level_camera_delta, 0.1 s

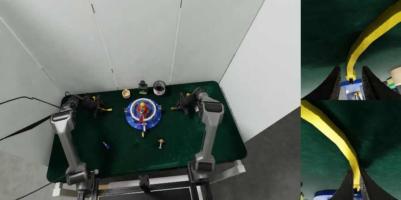R 178 1029 579, -48 87 7, 17 17 -97, 8. L -336 1024 568, 62 78 12, 5 -20 98, 26. Camera 1051, -1 85 53, 100 1 0

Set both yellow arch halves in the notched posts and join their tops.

R500500500500500500492 L504506499500500500499
